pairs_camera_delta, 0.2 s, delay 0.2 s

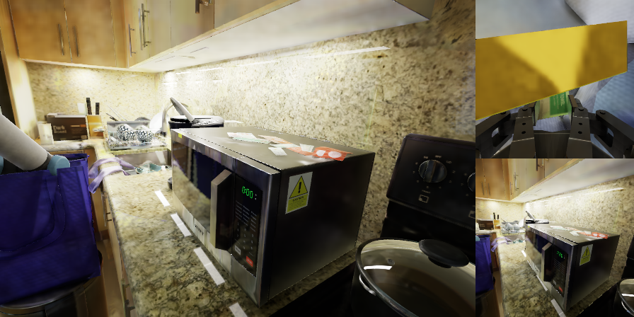R -759 275 772, -16 98 -10, -36 -15 -92, 34. Camera 403, 5 -96 -27

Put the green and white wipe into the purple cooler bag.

position x=-1 y=+14 z=+0 rotation rx=+0.6 ry=+0.1 rz=-2.1 grip=-34
